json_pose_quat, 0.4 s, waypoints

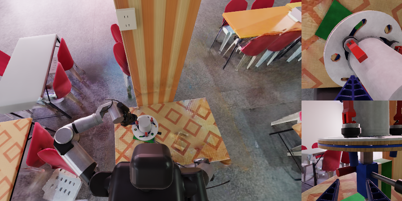R 273 -14 178, 73 64 24, 67 -75 -1, 38. L 376 111 337, 13 -26 -96, 38 -88 29, 0. Camera 37 -32 1314, 48 2 -88, 0 -100 -2
{"right": {"position": [0.273, -0.014, 0.178], "rotation": [0.284, -0.576, -0.215, -0.736], "gripper": 0.038}, "left": {"position": [0.376, 0.111, 0.337], "rotation": [0.142, 0.968, 0.202, 0.036], "gripper": 0.000}}

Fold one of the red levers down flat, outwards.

{"right": {"position": [0.272, -0.015, 0.178], "rotation": [0.284, -0.576, -0.217, -0.735], "gripper": 0.039}, "left": {"position": [0.380, 0.107, 0.345], "rotation": [0.141, 0.954, 0.261, 0.028]}}
